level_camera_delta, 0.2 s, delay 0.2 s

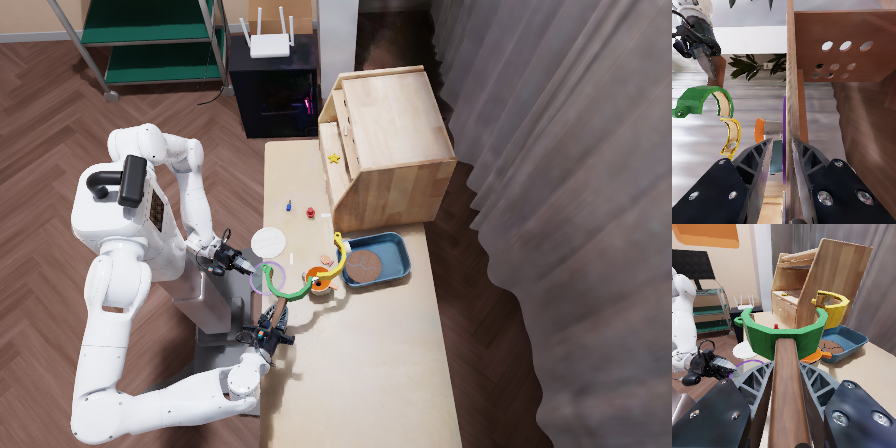R -152 1230 355, 23 36 90, 97 0 -25, 24. L -270 1430 549, 86 -1 -52, 1 100 -1, 21. Camera 1431, 1 89 46, 100 -1 0

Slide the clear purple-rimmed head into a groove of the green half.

R500500500500500500476 L501501501501500501479
